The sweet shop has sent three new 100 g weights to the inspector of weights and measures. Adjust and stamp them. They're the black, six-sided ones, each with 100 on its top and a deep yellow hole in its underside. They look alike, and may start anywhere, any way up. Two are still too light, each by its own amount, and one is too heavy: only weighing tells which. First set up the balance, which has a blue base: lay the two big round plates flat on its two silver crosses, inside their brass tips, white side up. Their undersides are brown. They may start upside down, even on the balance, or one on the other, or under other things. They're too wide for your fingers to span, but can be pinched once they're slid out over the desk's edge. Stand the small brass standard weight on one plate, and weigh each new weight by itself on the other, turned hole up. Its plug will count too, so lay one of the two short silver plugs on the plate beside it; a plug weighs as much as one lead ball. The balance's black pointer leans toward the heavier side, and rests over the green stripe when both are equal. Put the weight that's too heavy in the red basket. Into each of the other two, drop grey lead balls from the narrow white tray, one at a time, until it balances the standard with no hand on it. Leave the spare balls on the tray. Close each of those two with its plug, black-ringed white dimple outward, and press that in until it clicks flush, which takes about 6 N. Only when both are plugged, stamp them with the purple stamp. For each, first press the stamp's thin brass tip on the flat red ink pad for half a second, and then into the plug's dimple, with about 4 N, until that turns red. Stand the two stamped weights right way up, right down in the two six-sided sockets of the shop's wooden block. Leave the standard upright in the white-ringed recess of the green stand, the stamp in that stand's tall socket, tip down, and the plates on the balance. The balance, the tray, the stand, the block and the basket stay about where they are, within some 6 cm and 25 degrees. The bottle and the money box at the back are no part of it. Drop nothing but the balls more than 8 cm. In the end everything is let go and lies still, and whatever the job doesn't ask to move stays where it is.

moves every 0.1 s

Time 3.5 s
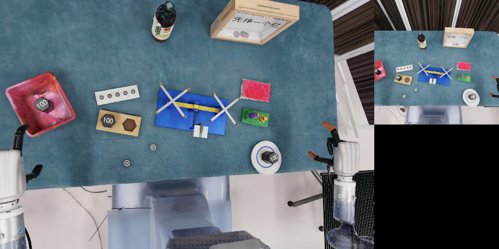C575 R659677249453574548501446584104e683613170 L449671242538579549487452587104e446600163

R497503497499501504500
R493506494498502508500
R488512489496504513493
R485516486495505517494
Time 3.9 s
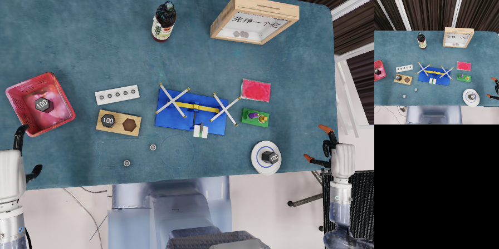C575 R656680246445569548512450586101e682615168 L449671242538579549487452587104e446600163

R484517485494506518486
R484516486494506518489
R483516486495506518485
R484517485495506518489
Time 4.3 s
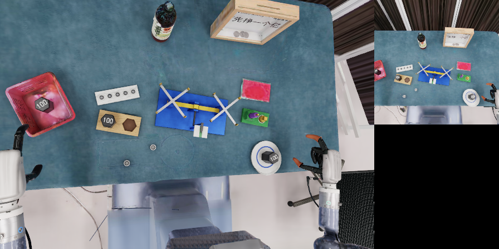C575 R650686240433557548531463588079e681620165 L449671242538579549487452587104e446600163

R483517485494506519485
R484517485494505518489
R483517486495505518489
R485516487495505516493
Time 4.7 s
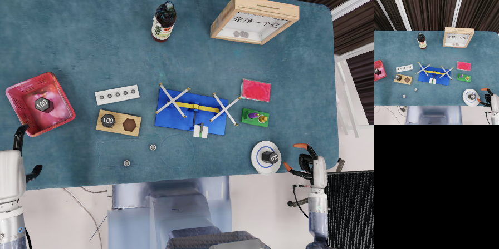C575 R643693235423541549545480587058e679625162 L449671242538579549487452587104e446600163

R491511491497503510500
R493510493497503508500
R493511494497503509500
R493512494497503509500
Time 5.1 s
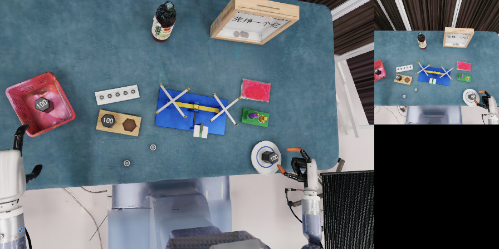C575 R640697232420533551551490586057e677628160 L449671242538579549487452587104e446600163

R495510496498502506500
R497507497498501504500
R498506498499501504500
R498507498499502504500
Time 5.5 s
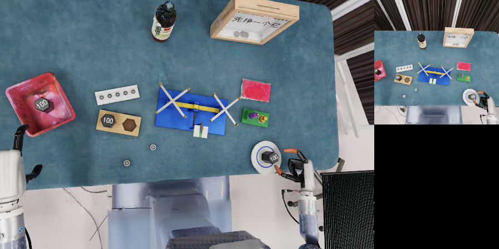C575 R639699231420528552553496585057e676630160 L449671242538579549487452587104e446600163

R497508497498501504500
R497507498498501505500
R498506498499501503500
R499503499
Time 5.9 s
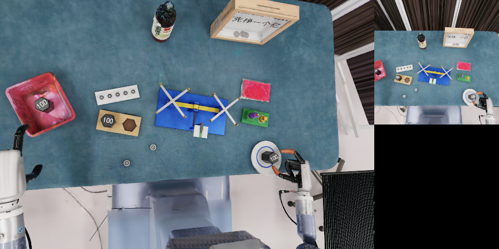C575 R638702230419525553555500584057e676631159 L449671242538579549487452587104e446600163

hold
hold
hold
R497508502
R494514504
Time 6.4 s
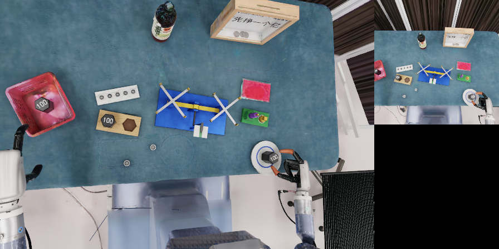C575 R638704231419526553555500584057e675632159 L449671242538579549487452587104e446600163

R492514505499501500500
R495507503
R497502502500500500485
R499500502501500500485
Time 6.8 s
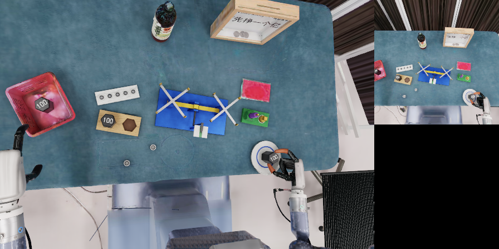C575 R636707231419526553555501583044e673635160 L449671242538579549487452587104e446600163

R500500502501500500460
R500500501500500500462
R500499501500500500466
R500499501500500500466
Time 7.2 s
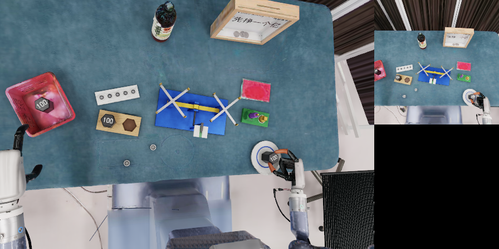C575 R636707232419526553555500583039e673635160 L449671242538579549487452587104e446600163

R500499501500500500466
R500490501
R500480500
R501485500
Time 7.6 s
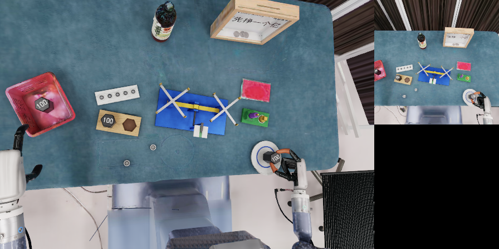C575 R636702232419526553555500584039e675633160 L449671242538579549487452587104e446600163

R502495500
hold
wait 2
R497500499501498496490
R495499499503497493490
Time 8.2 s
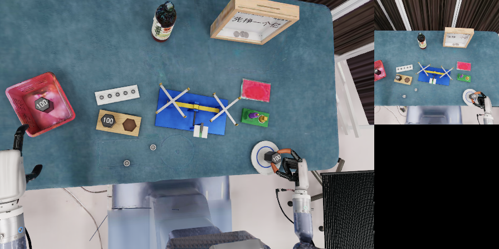C575 R635701232420528552554497584039e675633160 L449671242538579549487452587104e446600163

R490499498505495490490
R488500498506493486490
R486499498507492485490
R487499498507492485490
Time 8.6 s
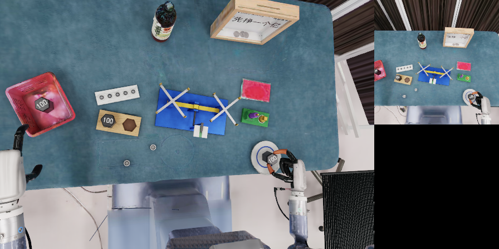C575 R631701231422540547542479588039e672637160 L449671242538579549487452587104e446600163

R486500498506492485490
R486500498506492485490
R485499498507492485490
R486500498507492485490
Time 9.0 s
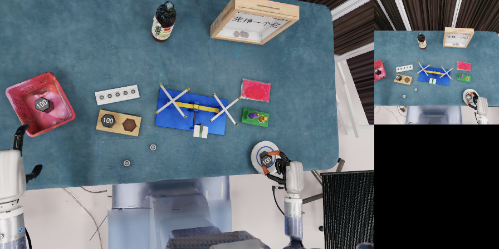C575 R626701230427554543525462589039e669640160 L449671242538579549487452587104e446600163

R485500499507492485490
R486501499507492485490
R485501498507492485490
R486501498506492485490
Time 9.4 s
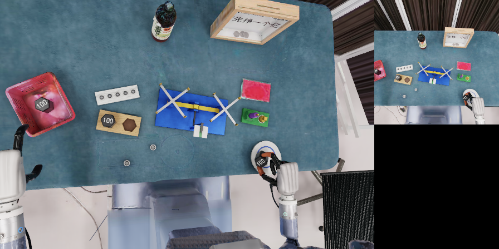C575 R621702229437565541504449586039e666644161 L449671242538579549487452587104e446600163

R485501498506491486490
R486502498507491485490
R485503498507492484490
R485503498506492485490
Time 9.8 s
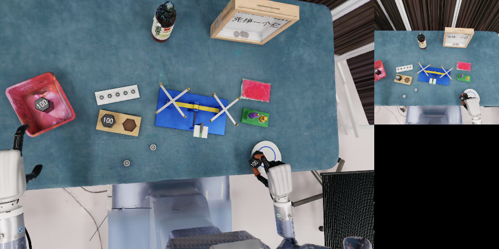C575 R616703228448575542482443580039e664646163 L449671242538579549487452587104e446600163

R485504498506491486490
R486506498507491485490
R486506498507492485490
R485506498506492485490
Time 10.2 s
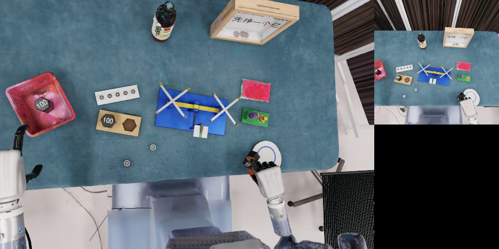C575 R611705228461581545460442570039e662648165 L449671242538579549487452587104e446600163

R485507498506491485490
R486508498506491485490
R487508498506492485490
R487509498505492486490
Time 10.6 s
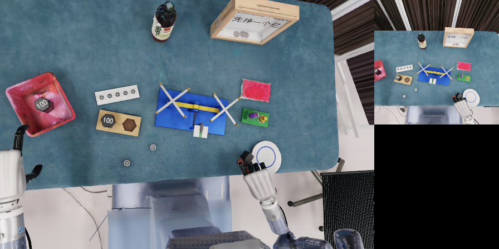C575 R606708227475583549439447559039e660649167 L449671242538579549487452587104e446600163

R490512498504494491490
R493515499502496494490
R495513499501498497490
R497511499
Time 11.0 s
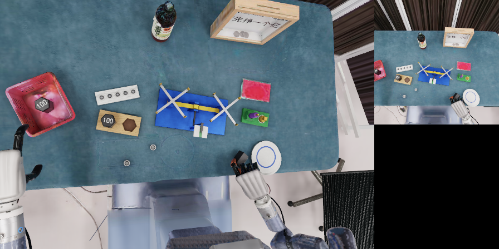C575 R604713227479584550433450555039e657652168 L449671242538579549487452587104e446600163

R498505500501500500514
R499501500500500500506
hold
hold
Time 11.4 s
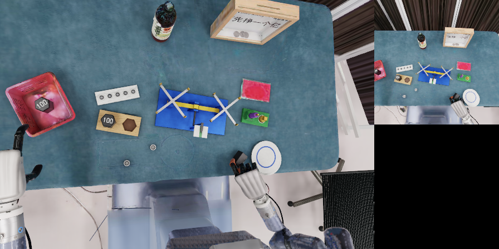C575 R604714227479584550433450554039e656653168 L449671242538579549487452587104e446600163

hold
hold
R500499499500500500514
R500498499500500500514
